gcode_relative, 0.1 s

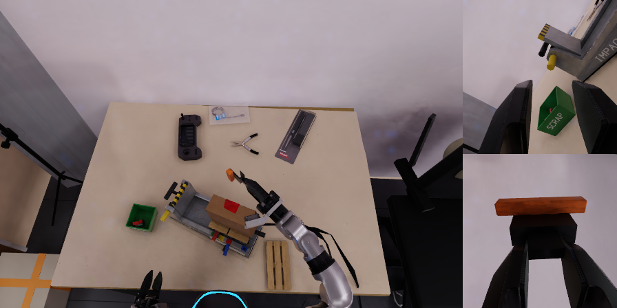R 392 -48 351, 67 73 12, -19 2 98, 26. L 165 223 124, 97 -20 12, 0 -51 -86, 33. Camera 67 -24 1099, 48 3 -88, 5 -100 -1

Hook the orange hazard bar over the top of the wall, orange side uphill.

T1 G91 G1 X-4.6 Y12.5 Z-0.4 A-3.3 B-1.5 C2.0 S0.0
T2 G91 G1 X0.0 Y0.0 Z0.0 A0.0 B0.0 C0.0 S33.7
